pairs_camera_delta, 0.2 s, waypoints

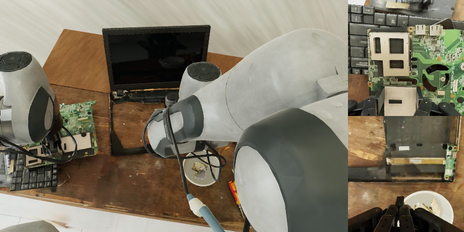R 34 101 874, -8 55 83, 99 -5 12, 2. L -334 83 834, -9 54 84, -25 -83 51, 53. Camera 845, 8 -55 -83

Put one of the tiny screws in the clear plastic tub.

R: position x=+23 y=+15 z=-7 rotation rx=-0.3 ry=+1.1 rz=+1.3 grip=-2 | L: position x=+0 y=+0 z=+0 rotation rx=+0.1 ry=-0.1 rz=-0.2 grip=-39
